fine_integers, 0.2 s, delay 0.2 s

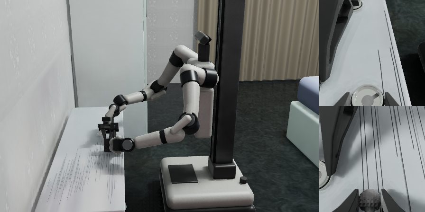R 541 115 13, 5 75 -66, 100 -6 1, 18. L 494 154 12, -4 -89 -45, -100 5 0, 28. Base. Camera 411 1812 826, -8 -94 -34, -100 8 0
54079,11513,1290,-17752,-16836,-8031,1828,49384,15416,1181,14942,-15776,9269,2772,0,0,0

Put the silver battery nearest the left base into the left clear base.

54020,11368,1449,-17808,-16804,-7981,1496,49311,15419,1281,14931,-15800,9235,2307,-1,0,-1
